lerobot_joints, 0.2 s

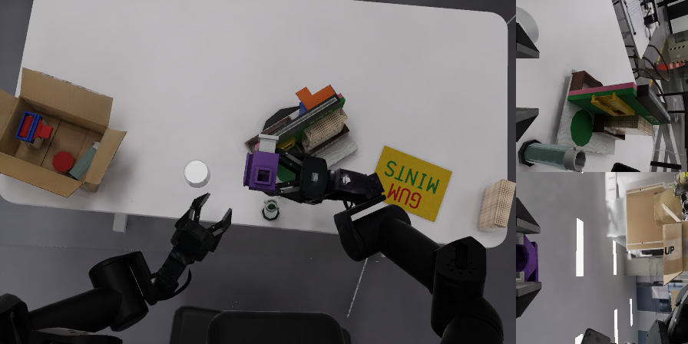R joints -46 -21 99 -53 98 55 -57, 400 47 269, 0 96 29, -100 0 1, 48. L joints -1 50 -62 -101 29 -8 32, 343 138 101, 84 -34 -43, -43 -89 -13, 50. Camera 130 17 1420, 22 3 -97, 14 -99 0
{"right_j1.pos": -46.1, "right_j2.pos": -21.3, "right_j3.pos": 98.6, "right_j4.pos": -53.5, "right_j5.pos": 98.4, "right_j6.pos": 55.2, "right_j7.pos": -57.3, "right_grip.pos": 45, "left_j1.pos": -1.4, "left_j2.pos": 49.7, "left_j3.pos": -62.1, "left_j4.pos": -100.6, "left_j5.pos": 29.5, "left_j6.pos": -8.3, "left_j7.pos": 31.7, "left_grip.pos": 47}

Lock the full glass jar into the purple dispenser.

{"right_j1.pos": -46.1, "right_j2.pos": -21.3, "right_j3.pos": 98.6, "right_j4.pos": -53.5, "right_j5.pos": 98.4, "right_j6.pos": 55.2, "right_j7.pos": -57.3, "right_grip.pos": 3, "left_j1.pos": -0.6, "left_j2.pos": 42.0, "left_j3.pos": -63.4, "left_j4.pos": -92.1, "left_j5.pos": 25.5, "left_j6.pos": -14.1, "left_j7.pos": 32.5, "left_grip.pos": 48}
